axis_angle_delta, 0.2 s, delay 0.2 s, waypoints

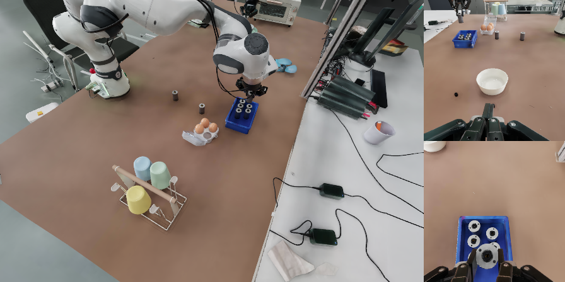R 717 -367 180, 0 48 -88, 100 5 3, 30. L 431 303 203, 8 -87 -49, -100 -9 -2, 0. Camera 832 -1083 769, -21 54 -82, 89 45 6

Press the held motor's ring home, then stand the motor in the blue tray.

right position: 0.9 -2.1 -6.0; rotation: 0.30 0.67 0.67 3.1; gripper: 0.0
left position: -1.0 0.5 -0.1; rotation: 0.02 0.98 0.19 1.1; gripper: 0.0
